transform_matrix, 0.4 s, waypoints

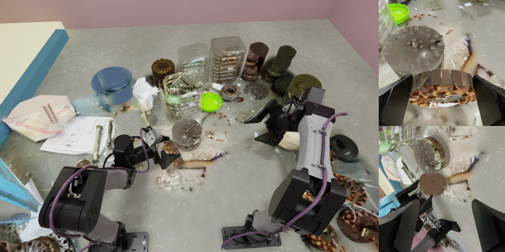R 316 -259 221, 54 44 -72, -48 -54 -69, 75. L 318 40 117, 45 -89 -11, -89 -45 1, 87. Camera -85 -5 837, 57 -3 -82, -6 -100 0
right matrix: 0.690 -0.485 0.537 0.316 -0.719 -0.539 0.438 -0.259 0.077 -0.689 -0.721 0.221; gripper: 0.075
left matrix: 0.061 -0.892 0.448 0.318 -0.096 -0.452 -0.887 0.040 0.994 0.012 -0.113 0.117; gripper: 0.087

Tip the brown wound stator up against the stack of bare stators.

right matrix: 0.726 -0.457 0.513 0.314 -0.687 -0.501 0.527 -0.264 0.016 -0.735 -0.678 0.234
left matrix: 0.116 -0.882 0.456 0.317 -0.107 -0.468 -0.877 0.039 0.987 0.053 -0.149 0.106
